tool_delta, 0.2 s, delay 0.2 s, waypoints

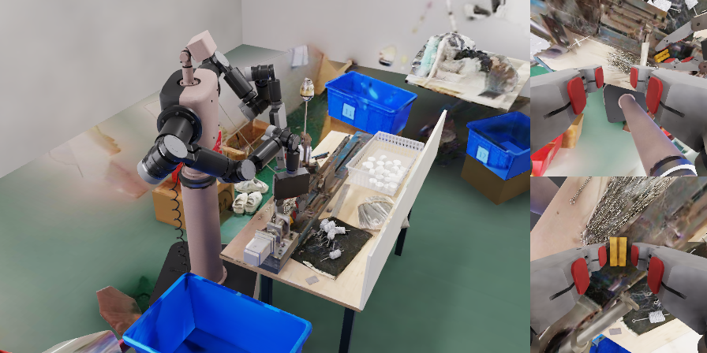R 101 1286 1555, -1 99 13, 96 -2 29, 53. L 83 1137 1768, 13 98 -16, -24 -13 -96, 56. Camera 1346, 0 56 83, 100 0 0

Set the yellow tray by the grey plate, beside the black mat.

R500500502499500500499 L499500501500501499498
